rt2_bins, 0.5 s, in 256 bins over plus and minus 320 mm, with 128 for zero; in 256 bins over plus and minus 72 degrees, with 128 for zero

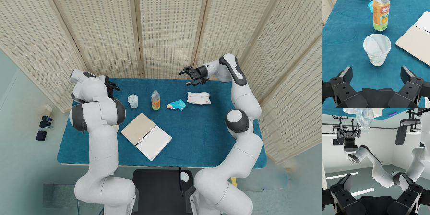R 660 -112 297, -43 90 0, -90 -43 0, 85. L 630 323 133, 3 -71 -71, -100 -2 -2, 85. Camera -86 15 1228, 50 1 -87, 3 -100 1

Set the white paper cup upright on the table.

0 128 128 128 128 128 128 1 128 128 128 128 128 128 1
